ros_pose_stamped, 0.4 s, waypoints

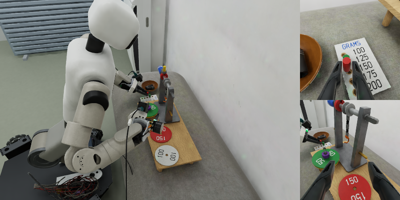R 197 -146 243, 60 78 -20, 80 -61 2, 46. L 264 224 41, 83 -28 -48, -32 -95 -1, 10. Camera 41 -712 827, 19 73 -66, 97 -25 0
right_pose: {position: {x: 0.1974, y: -0.1456, z: 0.2430}, orientation: {x: -0.691, y: -0.350, z: -0.570, w: 0.273}}
right_gripper: {position: 0.0456}
left_pose: {position: {x: 0.2636, y: 0.2244, z: 0.0411}, orientation: {x: 0.849, y: -0.143, z: 0.503, w: 0.080}}
left_gripper: {position: 0.0097}

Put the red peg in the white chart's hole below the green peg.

right_pose: {position: {x: 0.1974, y: -0.1455, z: 0.2430}, orientation: {x: -0.691, y: -0.350, z: -0.570, w: 0.273}}
left_pose: {position: {x: 0.2623, y: 0.2218, z: 0.0379}, orientation: {x: 0.814, y: -0.133, z: 0.557, w: 0.093}}
left_gripper: {position: 0.0000}
